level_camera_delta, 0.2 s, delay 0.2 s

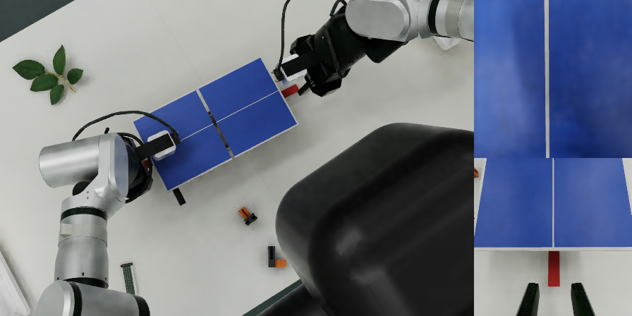R 121 1091 324, -46 85 -25, -47 0 88, 30. L -196 1127 156, 15 99 8, 46 0 -89, 16. Camera 1167, 0 99 16, 100 0 0

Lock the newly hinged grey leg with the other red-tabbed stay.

R500500500500500500501 L500502500500500500484
